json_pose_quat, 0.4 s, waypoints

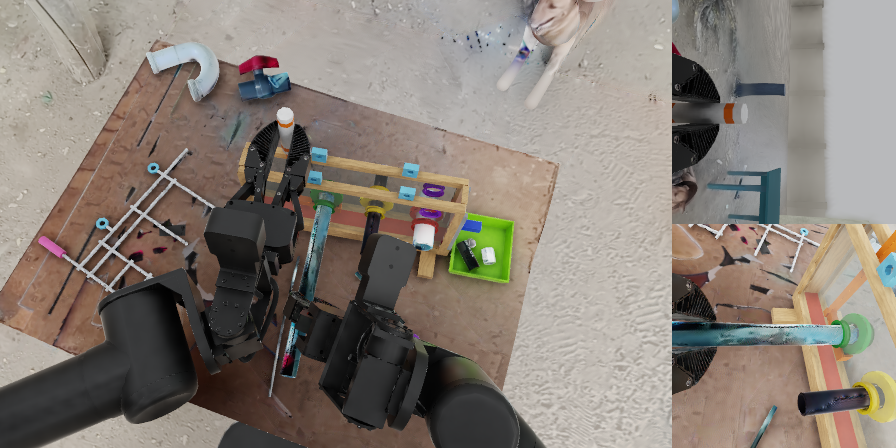R 320 117 104, 33 48 -81, 18 -88 -45, 22. L 469 199 259, 98 20 -3, 20 -98 -1, 18. Camera 151 5 845, 37 15 -92, 37 -93 0
{"right": {"position": [0.320, 0.117, 0.104], "rotation": [0.245, -0.951, -0.045, -0.185], "gripper": 0.022}, "left": {"position": [0.469, 0.199, 0.259], "rotation": [0.071, -0.713, -0.068, -0.694], "gripper": 0.018}}

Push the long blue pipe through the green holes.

{"right": {"position": [0.330, 0.118, 0.105], "rotation": [0.246, -0.950, -0.044, -0.186], "gripper": 0.000}, "left": {"gripper": 0.000}}
